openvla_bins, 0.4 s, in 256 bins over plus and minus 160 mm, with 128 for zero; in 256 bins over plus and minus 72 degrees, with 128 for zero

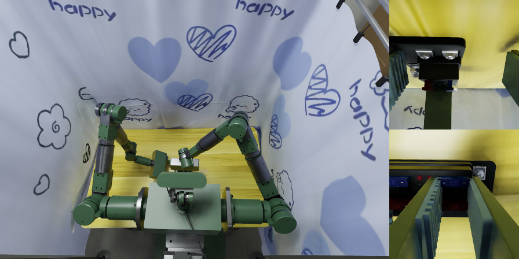R -52 248 1266, 0 50 86, 100 4 -3, 18. L -115 240 1286, 80 32 50, 3 -86 51, 66. Camera 1252, -1 -50 -86

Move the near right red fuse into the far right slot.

128 126 124 128 128 128 25 128 128 128 128 128 128 197
